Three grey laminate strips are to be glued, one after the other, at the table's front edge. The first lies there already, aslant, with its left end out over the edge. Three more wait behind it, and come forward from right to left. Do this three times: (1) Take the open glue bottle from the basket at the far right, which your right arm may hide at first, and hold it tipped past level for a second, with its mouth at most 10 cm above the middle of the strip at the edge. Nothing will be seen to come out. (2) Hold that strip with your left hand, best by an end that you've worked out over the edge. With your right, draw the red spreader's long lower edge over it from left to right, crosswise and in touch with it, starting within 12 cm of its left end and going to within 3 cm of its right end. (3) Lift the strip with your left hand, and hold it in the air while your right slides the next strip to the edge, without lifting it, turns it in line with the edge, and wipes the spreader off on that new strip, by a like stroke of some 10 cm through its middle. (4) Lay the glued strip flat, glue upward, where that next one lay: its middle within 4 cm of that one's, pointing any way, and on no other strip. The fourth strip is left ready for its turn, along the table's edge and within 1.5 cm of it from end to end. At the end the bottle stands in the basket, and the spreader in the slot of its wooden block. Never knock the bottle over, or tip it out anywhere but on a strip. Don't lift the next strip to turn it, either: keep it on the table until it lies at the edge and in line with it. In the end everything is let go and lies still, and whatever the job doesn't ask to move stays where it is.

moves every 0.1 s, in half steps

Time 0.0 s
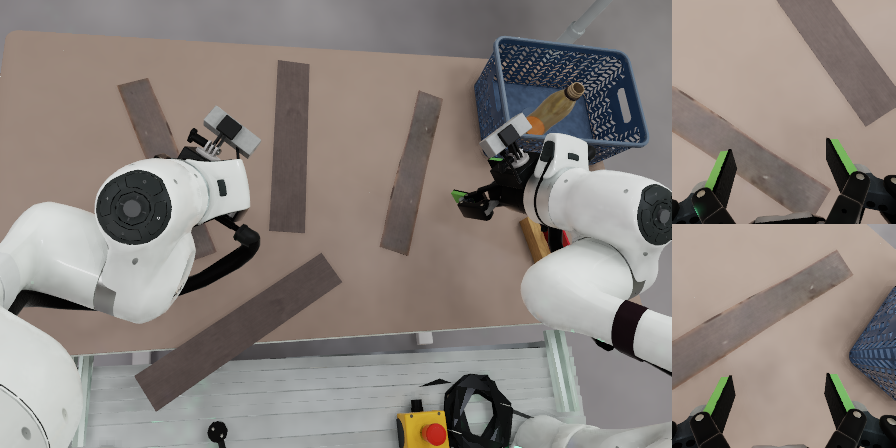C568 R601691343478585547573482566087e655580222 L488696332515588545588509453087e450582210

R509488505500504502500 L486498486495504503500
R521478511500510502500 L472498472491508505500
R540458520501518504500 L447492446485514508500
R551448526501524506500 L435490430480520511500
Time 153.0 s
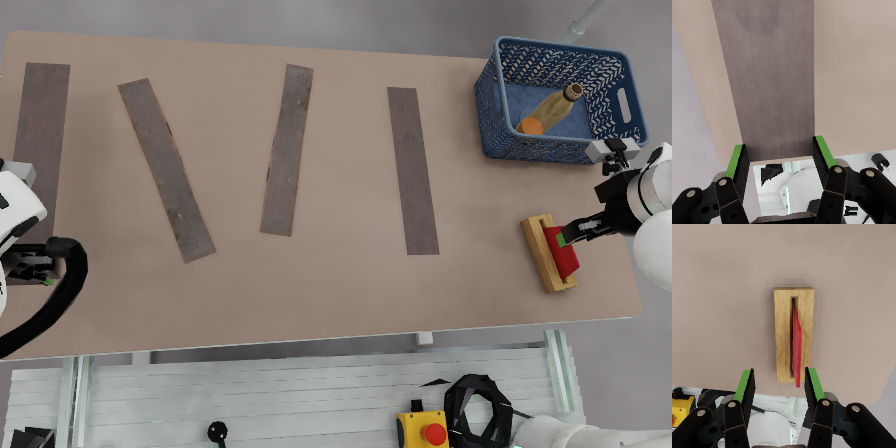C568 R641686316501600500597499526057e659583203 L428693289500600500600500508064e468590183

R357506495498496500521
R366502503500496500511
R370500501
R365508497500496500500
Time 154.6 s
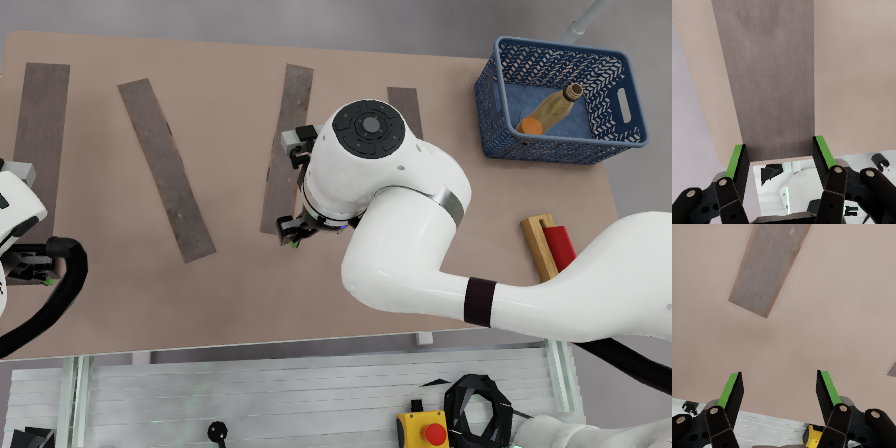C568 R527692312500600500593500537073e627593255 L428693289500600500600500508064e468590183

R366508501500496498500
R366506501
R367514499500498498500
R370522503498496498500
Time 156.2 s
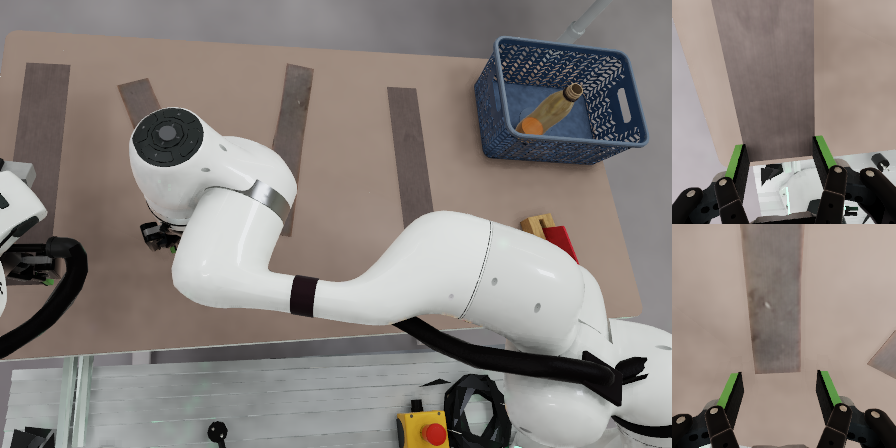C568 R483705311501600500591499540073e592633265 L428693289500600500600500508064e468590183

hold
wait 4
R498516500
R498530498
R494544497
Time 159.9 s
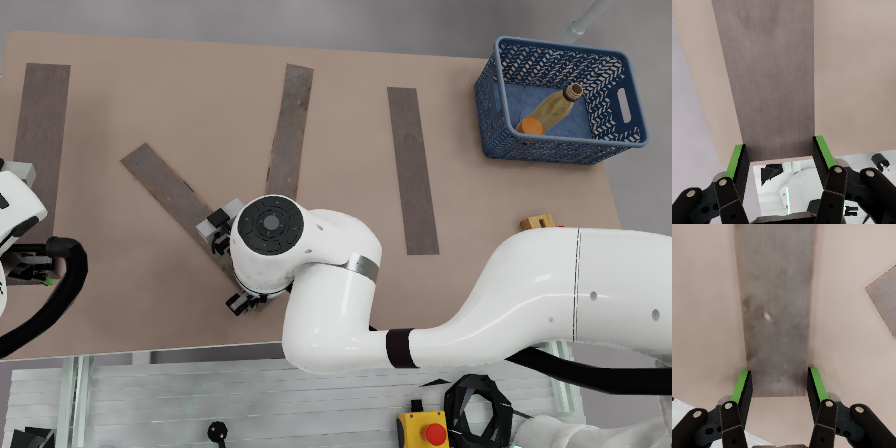C568 R515715292504600498568498573056e617601261 L428693289500600500600500508064e468590183

R574492476500470502490
R573492482500470502490
R573494484500468502490
R572494488498466502490
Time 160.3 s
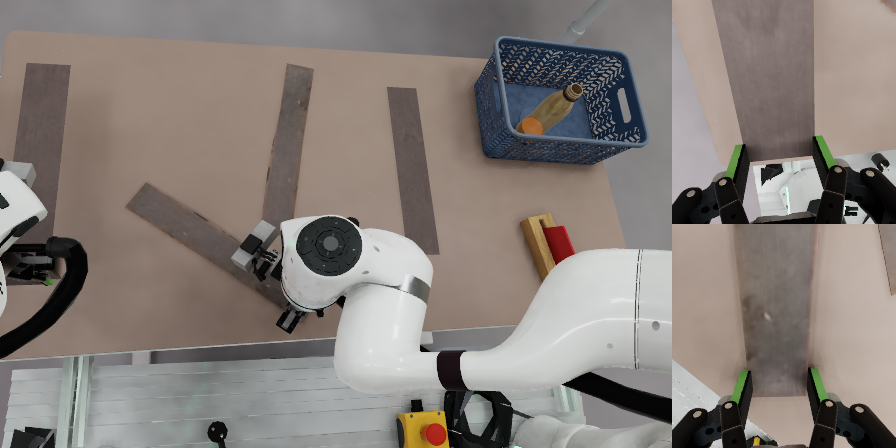C568 R531715288505600499548499588056e627592254 L428693289500600500600500508064e468590183

R574494491498466502490
R574492493498466502490
R576492493500466502490
R574492493500468502490
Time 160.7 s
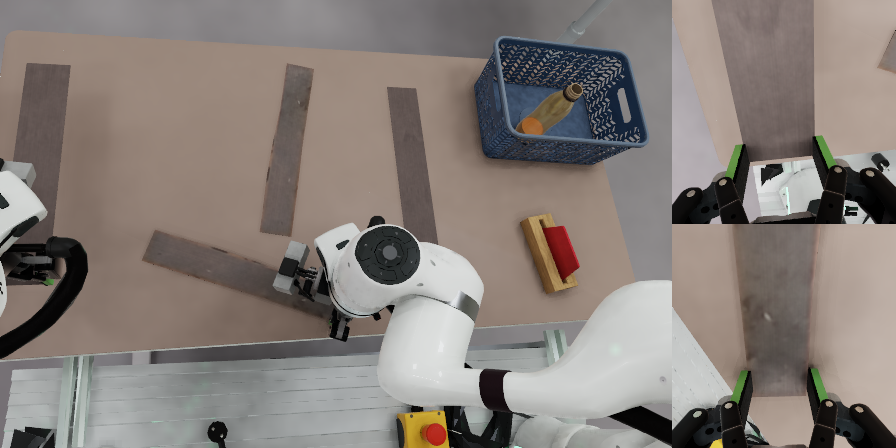C568 R548715287505600499524499597056e635586243 L428693289500600500600500508064e468590183

R574492495500468502490
R567494496500470502490
R565494495500472502490
R556494492500478502490
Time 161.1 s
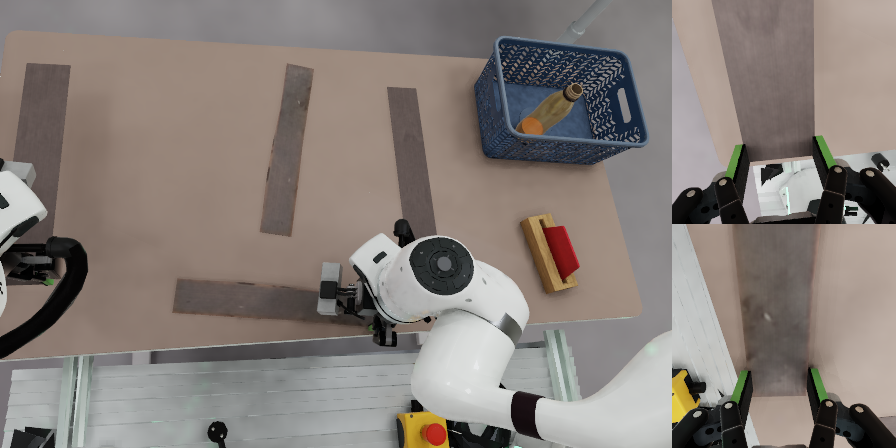C568 R564715286506600500502500600056e640582230 L428693289500600500600500508064e468590183

R550494493500484502490
R535494493500488502490
R529494494500490502490
R519494495502492502490
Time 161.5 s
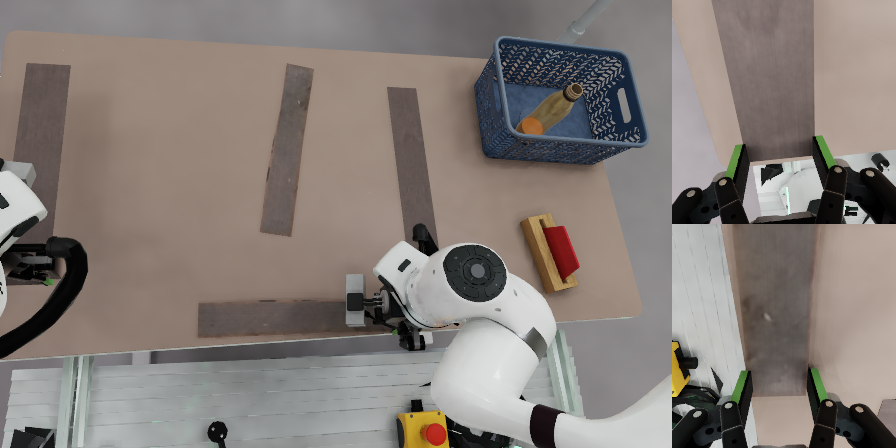C568 R573715284506600500493500600056e644581222 L428693289500600500600500508064e468590183

R513496496502494502490
R503498496500498502517
R496496499500500502517
R492494501500500502517
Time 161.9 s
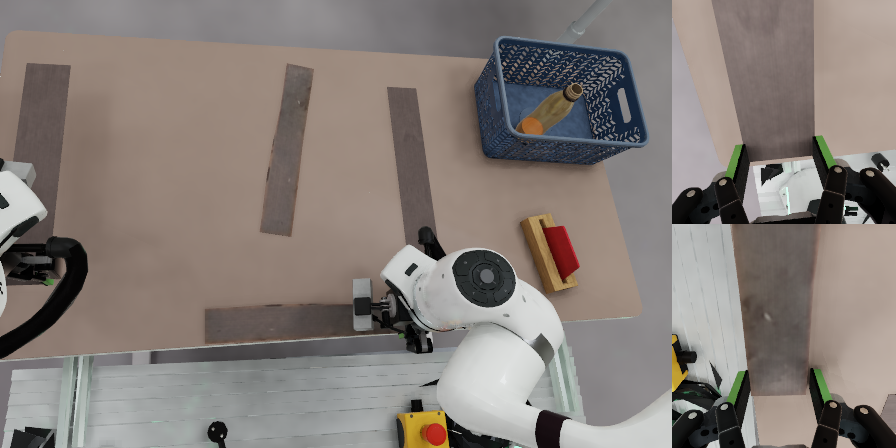C568 R575716284506600501492500600066e645581220 L428693289500600500600500508064e468590183

R492494501500500502511
R492494501
R492494501
R494496501
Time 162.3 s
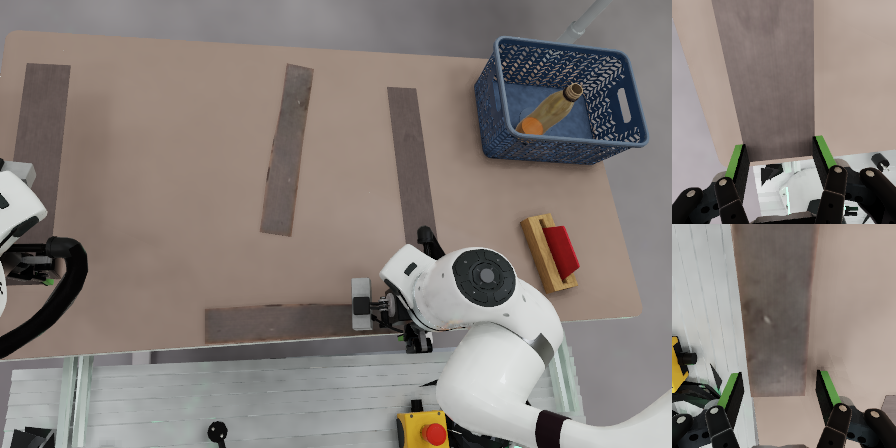C568 R574715284506600501492500600072e645581219 L428693289500600500600500508064e468590183

hold
hold
R498482500
R500464500
R519438507500508500460
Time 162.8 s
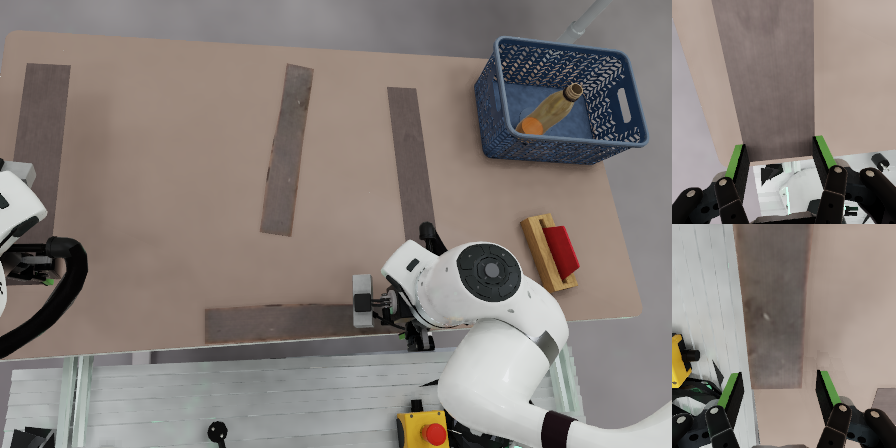C568 R574710284505600500493500600071e646582216 L428693289500600500600500508064e468590183

R537426511502518500460
R571438527502534502460
R592458536502546502470
R607472544502550500481
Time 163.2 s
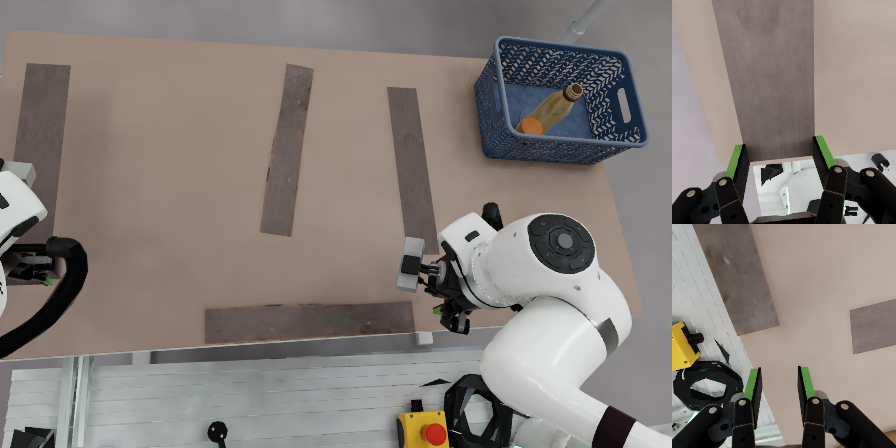C568 R589698291504600500521499598034e653583203 L428693289500600500600500508064e468590183

R601468543502550500491
R599464541502550500500
R603466541502550500500
R603468543502550500500
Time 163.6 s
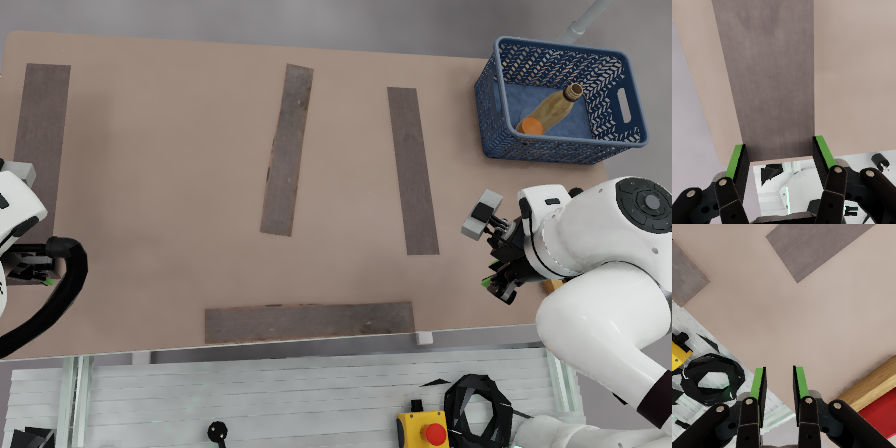C568 R610691300502600499557499582029e654585196 L428693289500600500600500508064e468590183

R603466543502550500500
R603468541502548500500
R603470541500550500500e474502498
R599486541500550500500e470498512
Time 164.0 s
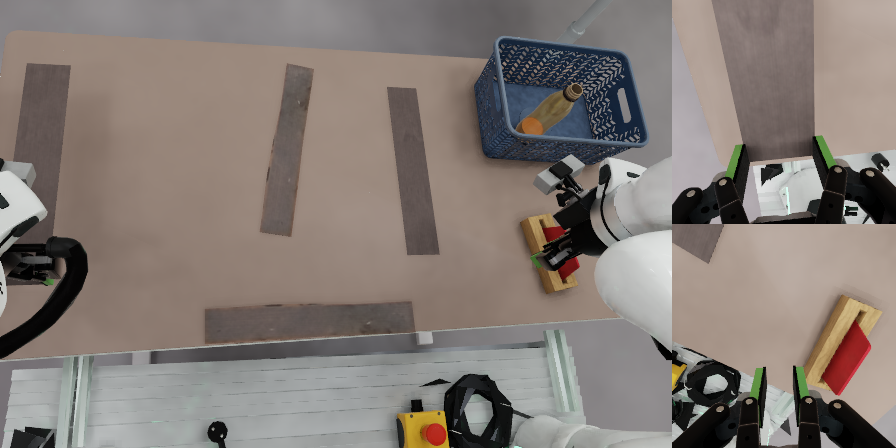C568 R632685308501600499583500555029e651586195 L428693289500600500600500508064e468590183

R599500543502548498500
R580516536502540498500
R568522532502534498500
R545518521500524500500
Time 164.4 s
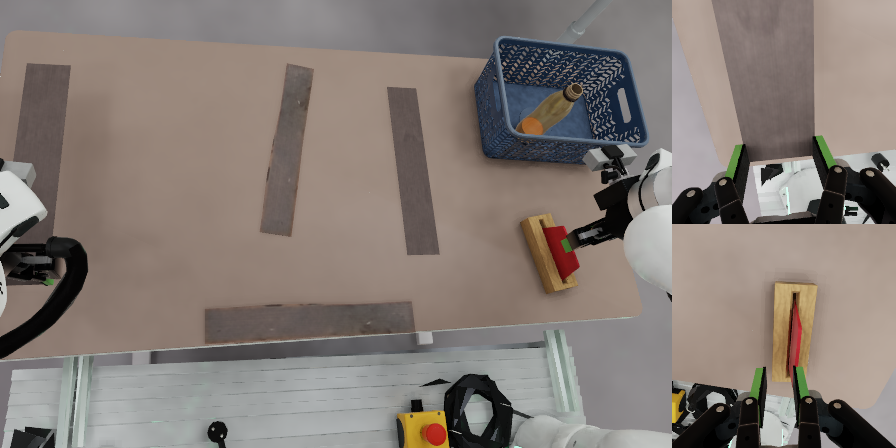C568 R647688315500600500596500529029e648584200 L428693289500600500600500508064e468590183

R532514517500516500500
R513504508500508498500
R505502505
hold
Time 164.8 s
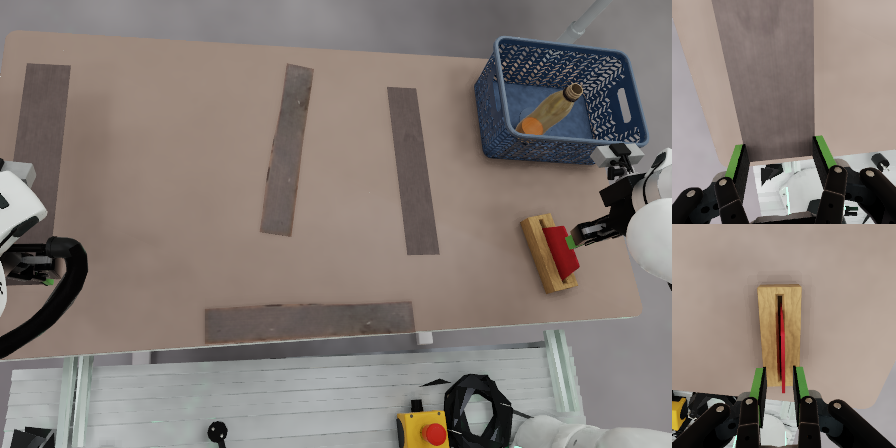C568 R650690316500600499597500525029e647584203 L428693289500600500600500508064e468590183

hold
R504500501
R504500501
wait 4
R500516500
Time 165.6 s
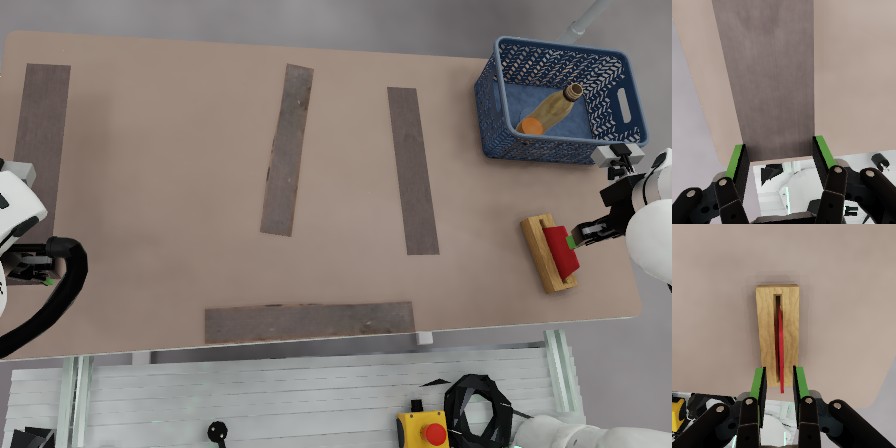C568 R650690316501600500597499524029e647584203 L428693289500600500600500508064e468590183

R502532498
R500546500500498500500
R500546502
R497538504502500502470
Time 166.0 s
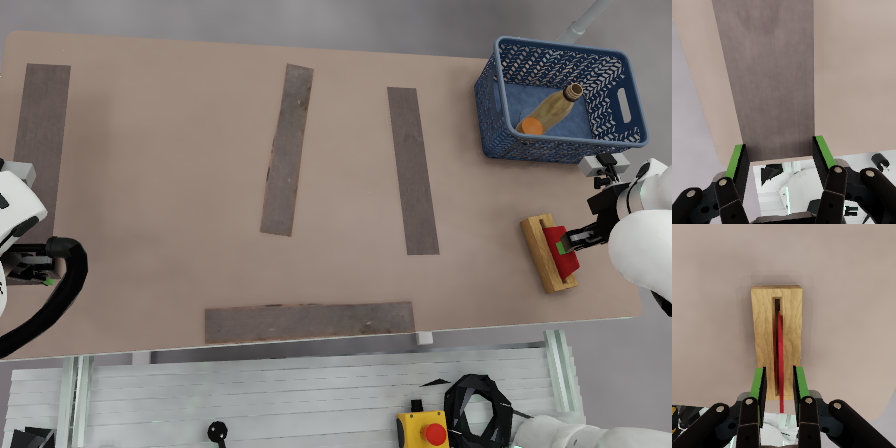C568 R651698316501600500597499525028e648583207 L428693289500600500600500508064e468590183

R500532502502500502470
R498518502500500502473
R498506502500500500483
R497498504500500500494
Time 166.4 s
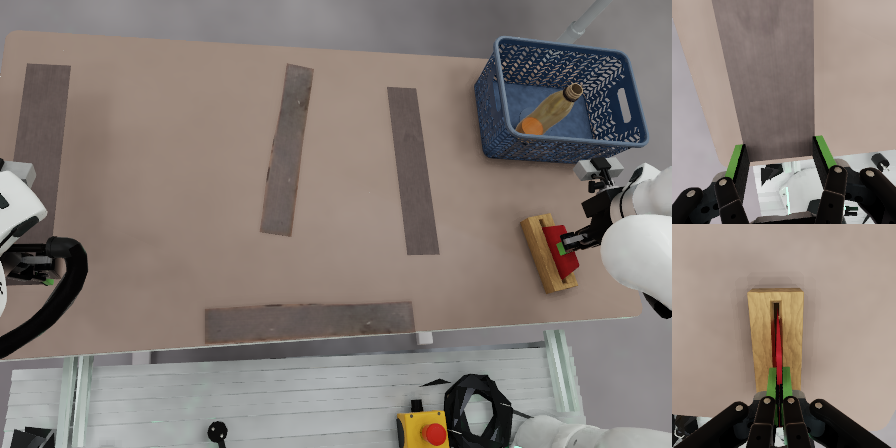C568 R651701316501600501597499525004e648582208 L428693289500600500600500508064e468590183

hold
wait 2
R498482500
R498462500
R490428497
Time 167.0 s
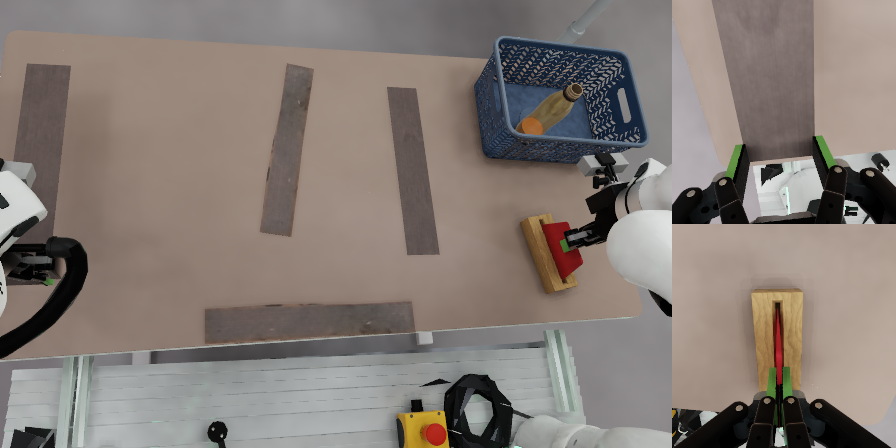C568 R650696317501600501597499525004e648583206 L428693289500600500600500508064e468590183

R485412492
R433442476499504504496
R388482462497506506496
R365510456499504506496
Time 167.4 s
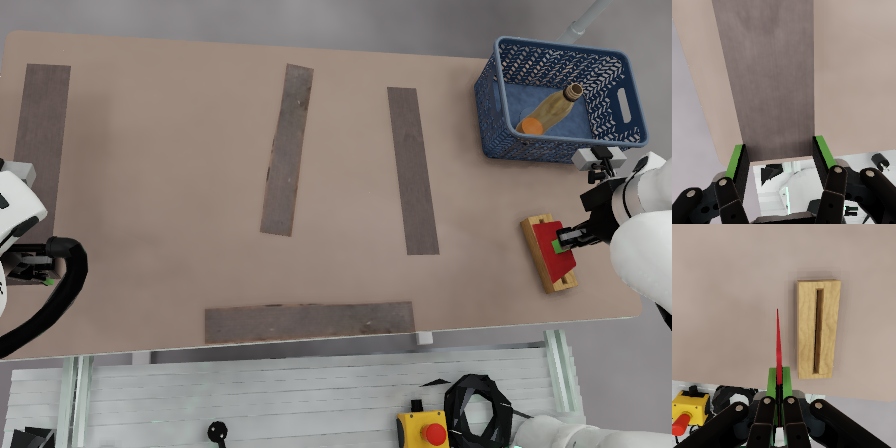C568 R634687311499600500597501523004e647586197 L428693289500600500600500508064e468590183

R373504459501506504496
R375502459501508506496
R371506457499506504496
R372504461499506506496
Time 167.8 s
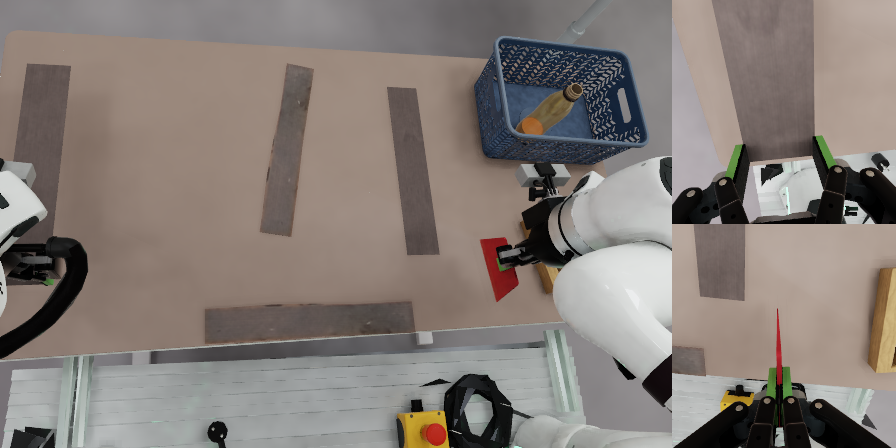C568 R607687302495600500598504518004e648587193 L428693289500600500600500508064e468590183

R372504463499508506496
R372506463499506506496e504490527
R370506461499506506496e501488535
R370506461499506506496
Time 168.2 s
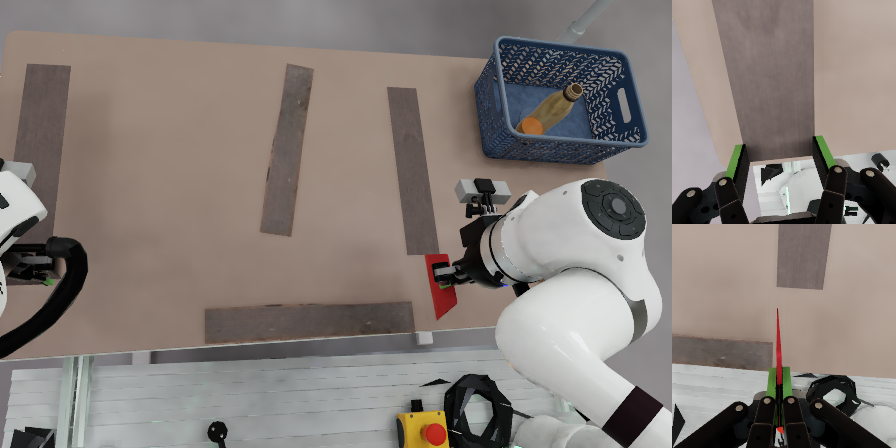C568 R580688293492600500599508513004e647585198 L428693289500600500600500508064e468590183

R372506463499506506496
R370506461499508506496
R370506461499508506496
R372510465499506504496
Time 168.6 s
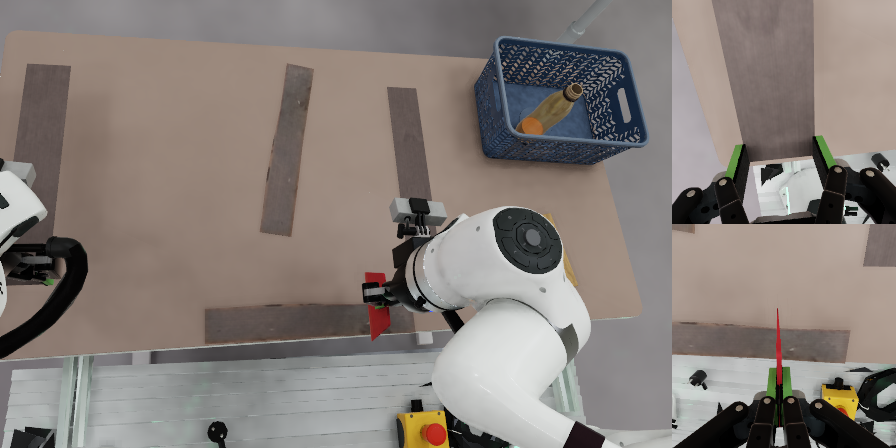C568 R553689284488599500599512508004e643583208 L428693289500600500600500508064e468590183

R373516471500504502496
R384530481
R393540488500502502496
R417542498
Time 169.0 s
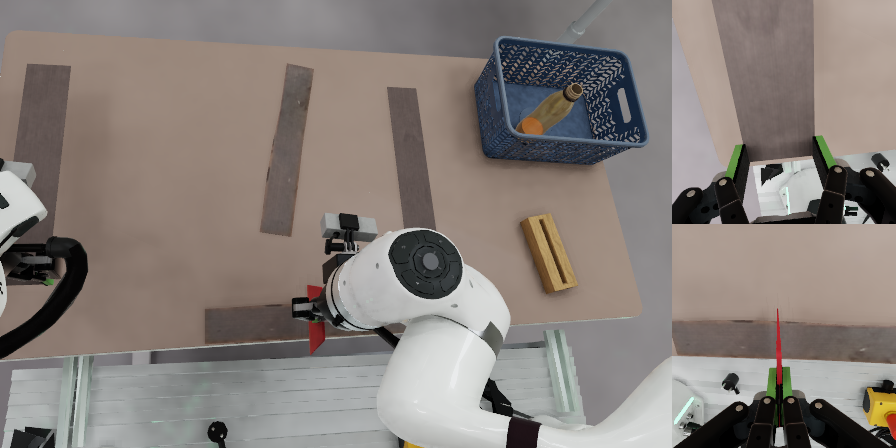C568 R531696280487599500599513507004e637583231 L428693289500600500600500508064e468590183

R431536500
R461528502
R474520496
R492516499
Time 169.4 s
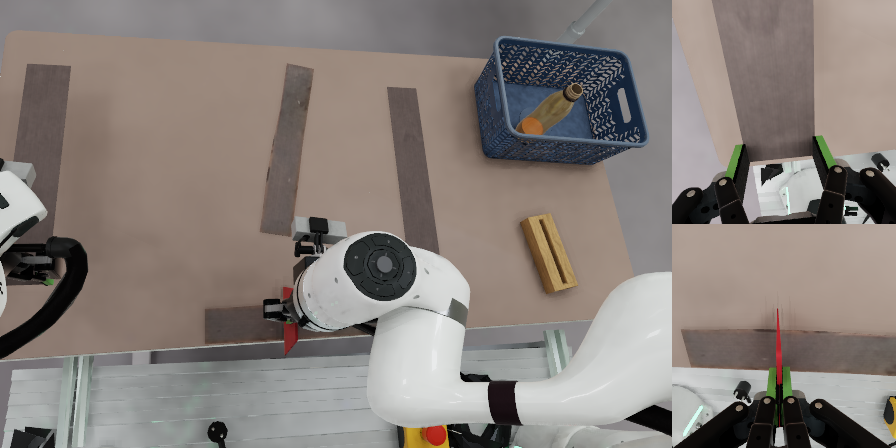C568 R523701280487599500599513506004e636588250 L428693289500600500600500508064e468590183

R496516499
R498512502
R498504502
R512502498
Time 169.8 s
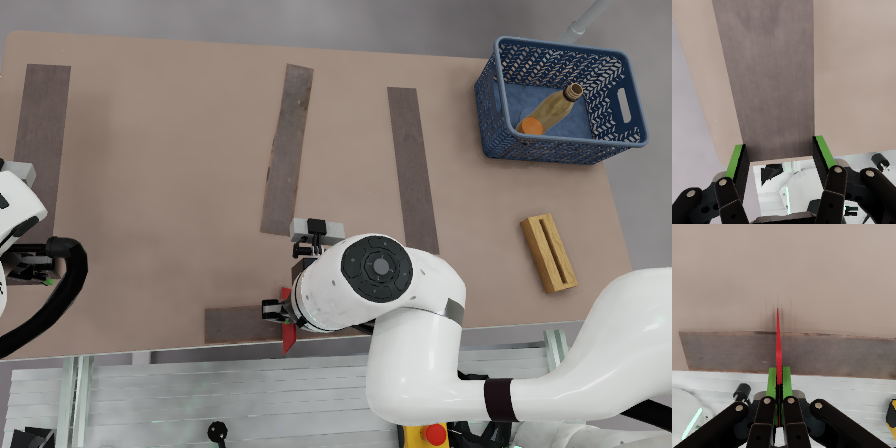C568 R523703280486599500599514506004e636588250 L428693289500600500600500508064e468590183

R524502500
R542504500
R547504499
R549504499
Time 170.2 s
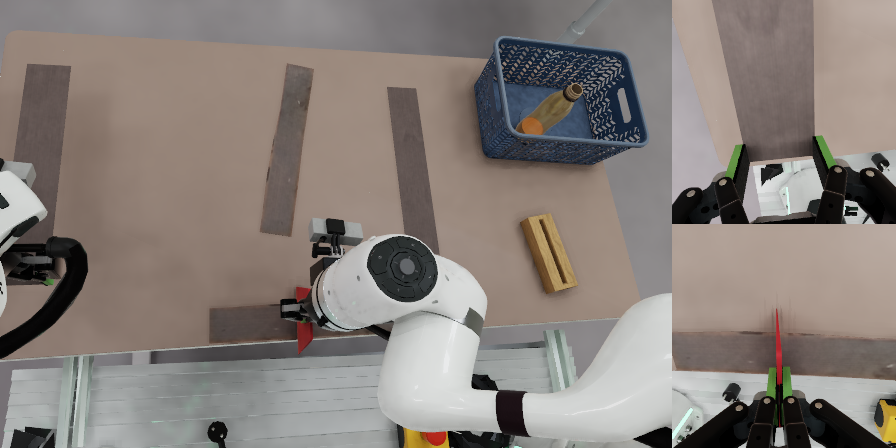C568 R531703281486599500599514506004e638585242 L428693289500600500600500508064e468590183

R549504499
R549504499
R548504501
R546504501
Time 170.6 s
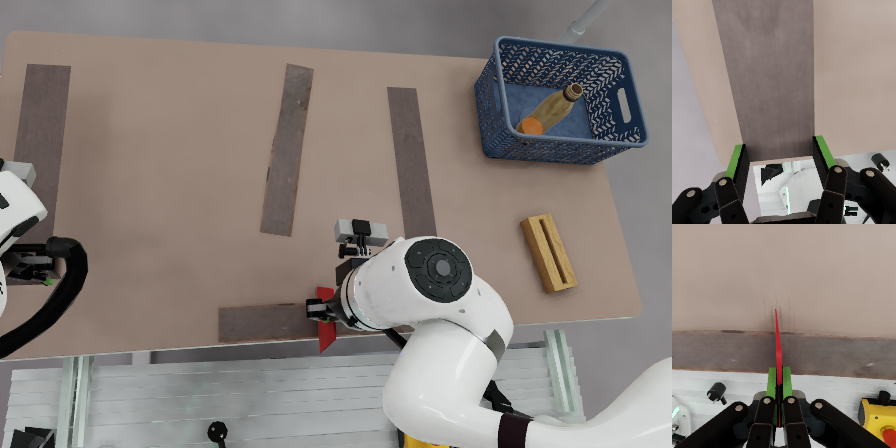C568 R540703281486599501599514506005e637583225 L428693289500600500600500508064e468590183

R548504501e509498451
R549504499
R549504497
R551504499
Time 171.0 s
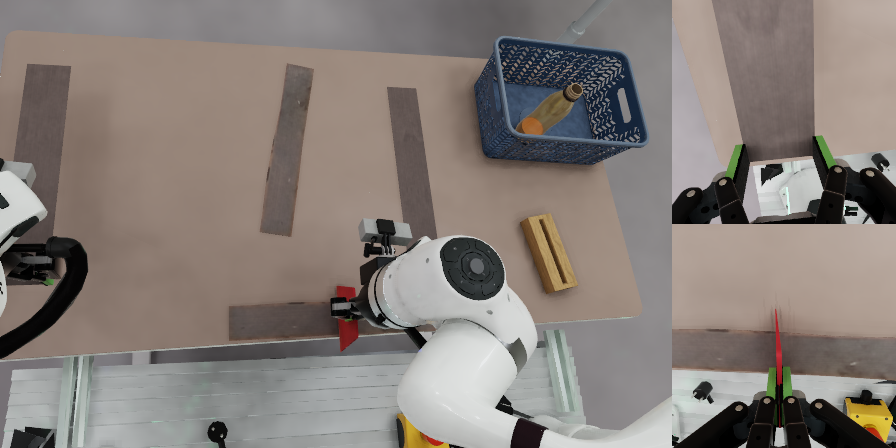C568 R549703282486599501599514506005e639583216 L428693289500600500600500508064e468590183

R553504498
R549504499
R549504499
R541504498
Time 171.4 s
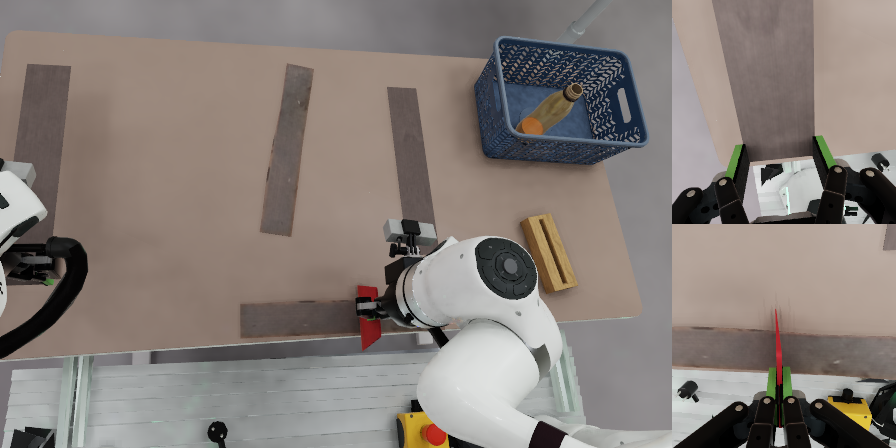C568 R558703283486599501599514506005e641583208 L428693289500600500600500508064e468590183

R535504497
R519504497
R508504497
R503504496
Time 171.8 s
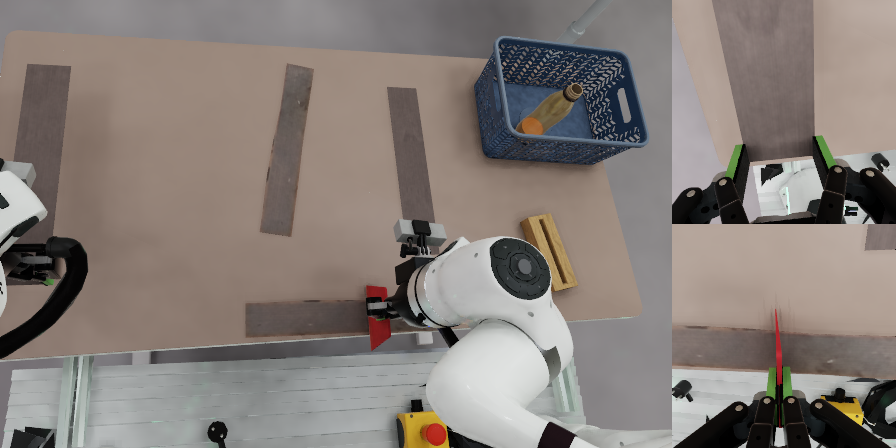C568 R561703283486599501599514506004e643584206 L428693289500600500600500508064e468590183

R503504496
R503504496
R503504496
R503504496
R503504496
R503504496
R503504496
R503504496
R503504496
R503504496
R514504498
R527504498
R539504498
R540504500
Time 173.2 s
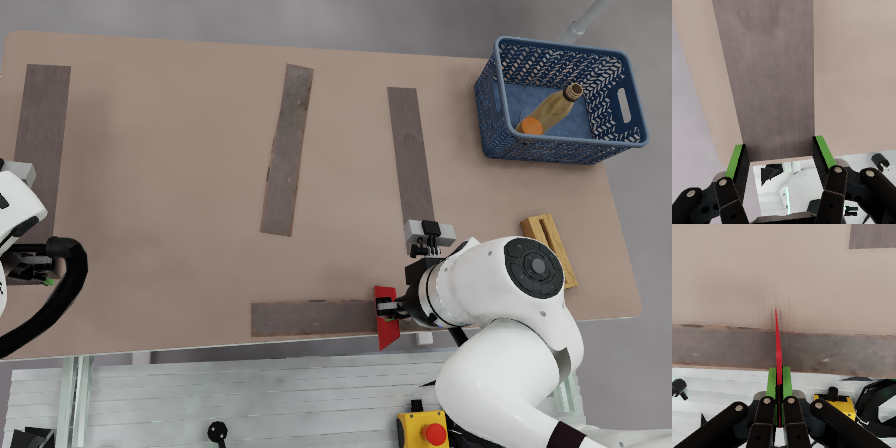C568 R566703283486599500599514506005e644584203 L428693289500600500600500508064e468590183

R536504499
R532504501
R520504499
R508504499
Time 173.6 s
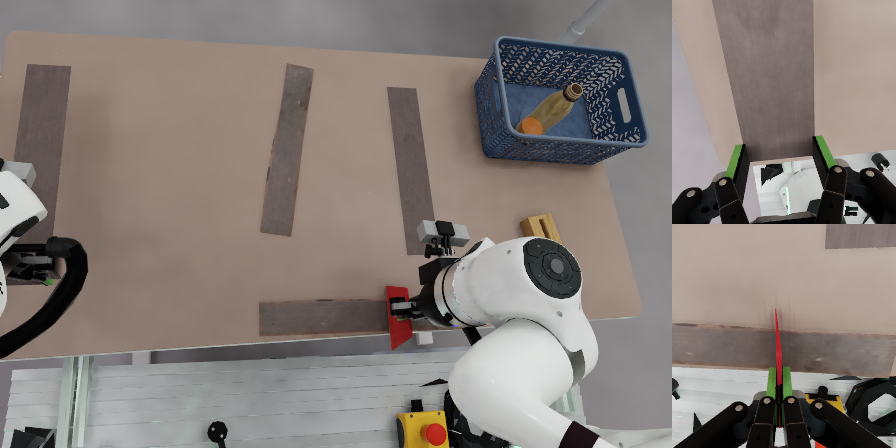C568 R570703283486599500599514506005e646585200 L428693289500600500600500508064e468590183

R502504498
R502504498
R502504498
R502504498
R502504498
R502504498
R502504498
R502504498
R502504498
R502504498
R502504498
R508486499 L517502507
R512468500 L532504513
R531438513500498498495 L563508523
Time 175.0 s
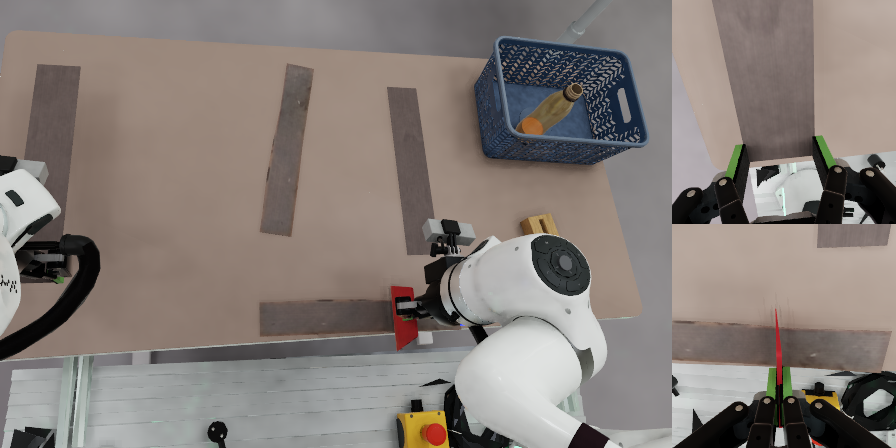C568 R573700283487599500599513507004e647586197 L432693291500600500600500508064e468589183

R543420522501496496495 L579512530
R579436538501494494495 L599516539
R604458548501492494495 L611518542
R621482554501492494495 L617522545
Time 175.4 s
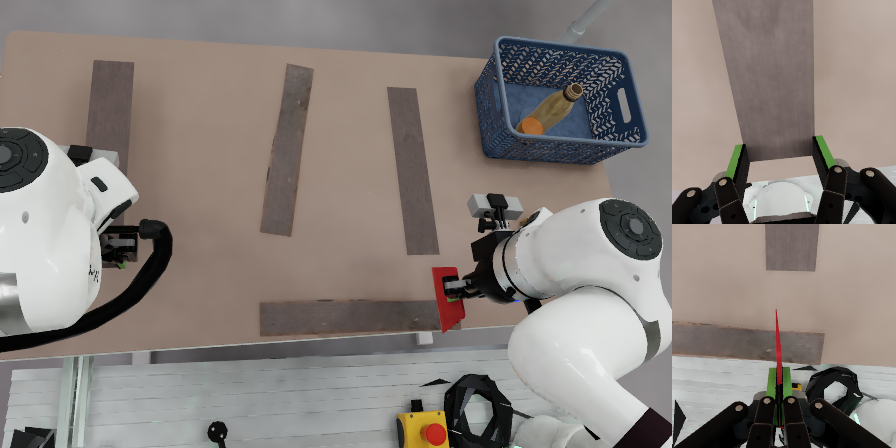C568 R591689291491600499599509511004e650588190 L453696299500600500600500507064e466587188

R619486554503492494495 L615526543
R618486554503492494495 L582552532
R620486552503492494495 L551574522
R619486554501492494495 L517574511
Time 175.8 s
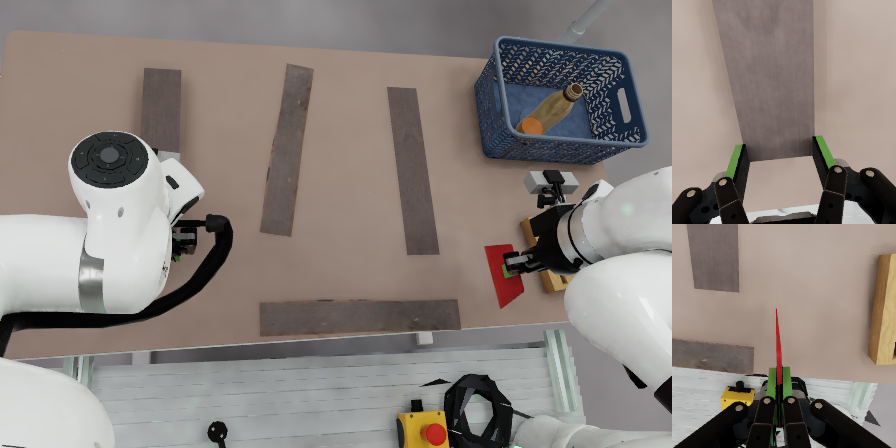C568 R616687302495600500598505517004e650588191 L469708304500600499600500507064e464584200

R619488554501492494495e502488527 L505558507
R617488555501492494495 L498534502
R619486558503492494495 L500526500
R604500551503494494495 L500512502502500502517
